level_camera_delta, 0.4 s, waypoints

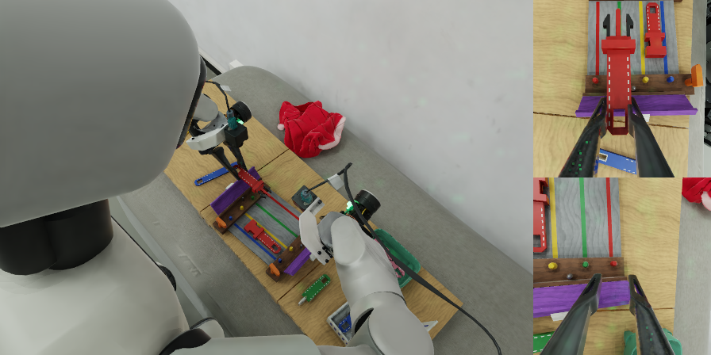R 93 644 320, -24 78 58, 70 -28 66, 24. L -53 633 427, 49 75 -45, -68 0 -73, 17. Camera 755, 0 84 55, 100 0 0

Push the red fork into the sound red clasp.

R430506486491491530501 L501500500501500500483
